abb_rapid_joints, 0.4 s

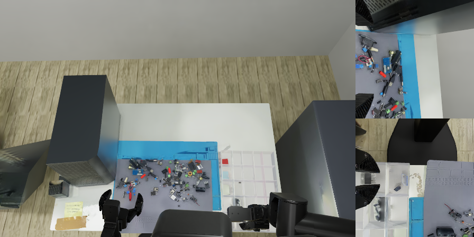R joints -29 -82 74 -155 -16 63 24, 161 -221 76, 1 21 -98, 100 -3 0, 19. L joints 57 11 5 -143 7 26 -2, 275 235 107, 82 -10 -57, -14 -99 -2, 105. Camera 50 21 1263, 42 0 -91, -2 -100 -1
T_ROB_R: MoveAbsJ [-28.9,-82.0,74.4,-154.7,-16.5,62.8,24.0], vmax, fine, tool0;
T_ROB_R: g_MoveTo 19.1;
T_ROB_L: MoveAbsJ [56.9,11.1,4.6,-143.3,6.6,25.8,-1.7], vmax, fine, tool0;
T_ROB_L: g_MoveTo 105.2;

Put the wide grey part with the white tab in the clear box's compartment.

T_ROB_R: MoveAbsJ [-27.8,-80.2,74.9,-152.4,-16.6,62.6,22.3], vmax, fine, tool0;
T_ROB_R: g_MoveTo 11.7;
